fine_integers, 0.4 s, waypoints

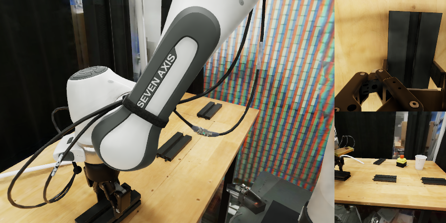R 425 254 35, 0 1 -100, -100 0 0, 64. Camera 66 455 508, 57 -67 -47, -76 -65 0
42471,25351,3512,-22209,22111,136,6380

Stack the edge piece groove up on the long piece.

42483,25372,2787,-22210,22107,139,4847
